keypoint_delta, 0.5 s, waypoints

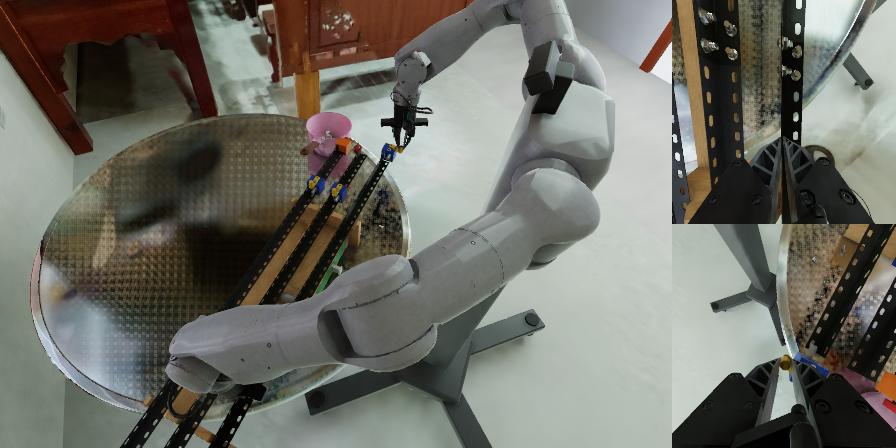R 207 799 946, 0 98 -18, -100 0 -1, 11. L -196 837 216, 3 100 5, 91 -1 -40, 2. Camera 940, 0 78 62, 100 0 0

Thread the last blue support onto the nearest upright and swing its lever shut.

R495500489491499500512499500 L500500500496500502504500498
